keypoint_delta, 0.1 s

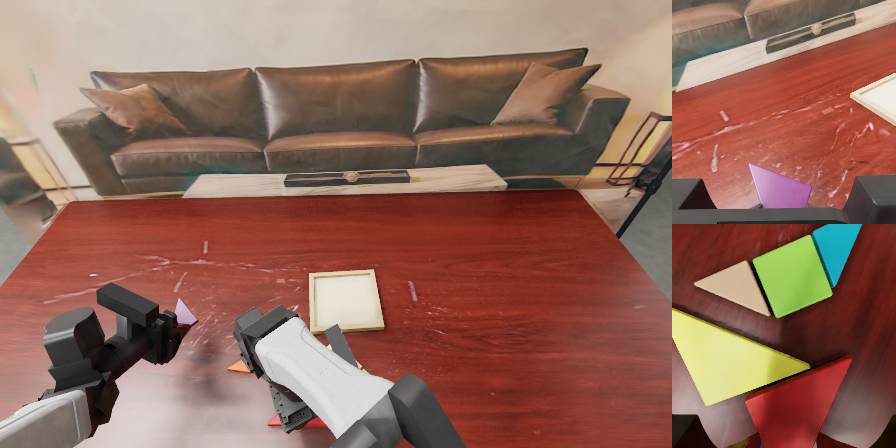R -84 684 249, 25 96 10, 38 0 -93, 46. L -312 609 377, 32 34 88, 92 12 -38, 35. Camera 702, -1 68 73, 100 1 0

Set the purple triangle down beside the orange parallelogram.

R500500500504500490496500510 L500524488515512479541518482
